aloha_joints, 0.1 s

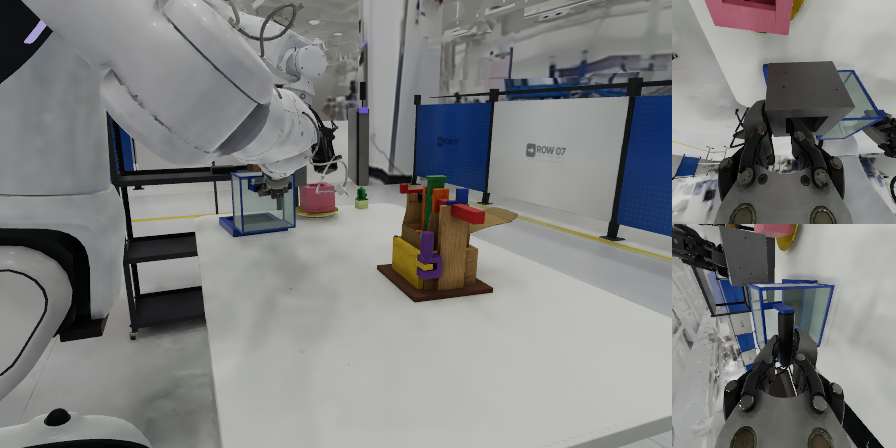R joints -42 -66 13 -91 30 15 22, 344 145 124, 9 88 -47, 7 -47 -88, 19. L joints -16 -44 36 -72 -32 21 -77, 416 350 154, -26 -9 -96, 14 -99 5, 18. Camera 161 -746 267, 33 91 -24, 94 -34 0
[-0.284, -0.774, 0.635, -1.249, -0.558, 0.375, -1.339, 0.17, -0.730, -1.146, 0.226, -1.590, 0.520, 0.269, 0.378, 0.19]

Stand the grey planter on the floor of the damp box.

[-0.297, -0.678, 0.651, -1.374, -0.552, 0.420, -1.282, 0.00, -0.731, -1.145, 0.224, -1.584, 0.519, 0.275, 0.374, 0.00]
